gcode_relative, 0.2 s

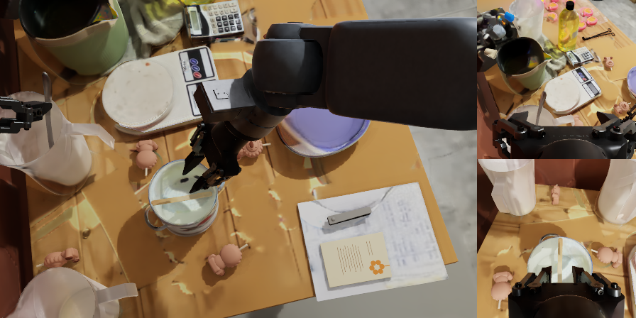R 375 148 105, -23 54 -81, 92 39 0, 31. L 418 332 324, 54 -15 -83, -26 -96 1, 103. Camera 141 -4 855, 34 9 -94, 2 -100 -9

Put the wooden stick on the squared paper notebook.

T1 G91 G1 X-3.6 Y4.2 Z-11.2 A-0.2 B0.1 C0.0 S30.3
